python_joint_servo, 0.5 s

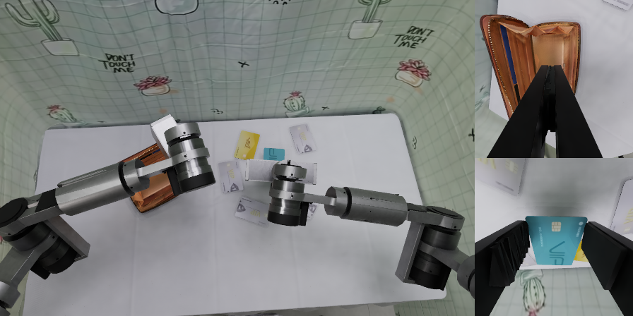R joints -37 93 -142 86 14 -99 85, 473 -93 61, 35 -4 -94, 12 99 0, 53. L joints 4 89 -34 -66 -46 107 -13, 479 139 122, 23 19 -96, -84 -47 -29, 0. Camera 190 14 832, 39 -2 -92, -5 -100 0
right.servo_j([-0.642, 1.621, -2.470, 1.509, 0.240, -1.736, 1.485])
right.gripper.move(0.053)
left.servo_j([0.073, 1.550, -0.595, -1.160, -0.811, 1.876, -0.231])
left.gripper.move(0.000)

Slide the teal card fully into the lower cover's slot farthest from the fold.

right.servo_j([-0.618, 1.603, -2.435, 1.501, 0.334, -1.743, 1.314])
right.gripper.move(0.049)
